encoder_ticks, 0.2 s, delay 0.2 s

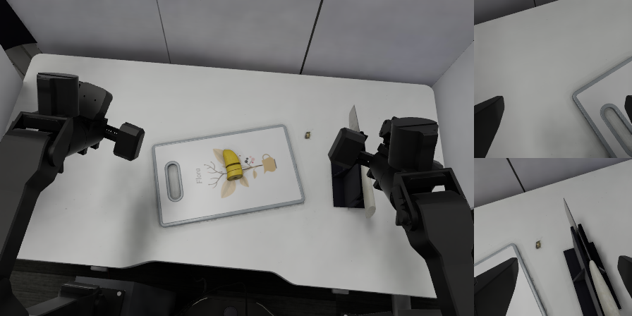R joints 11 70 70 -45 9 23, 339 -253 276, 71 -2 -70, -19 -97 -18, 71. L joints -2 79 80 -52 4 13, 361 267 242, 62 -9 -78, -26 -96 -9, 86. Camera 36 -12 896, 38 2 -92, 9 -100 1
2179,2840,2843,1532,2149,2312,71,2022,2944,2957,1453,2092,2197,86

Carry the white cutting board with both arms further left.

2217,2841,2818,1535,2171,2414,72,2009,2979,2970,1434,2105,2254,86
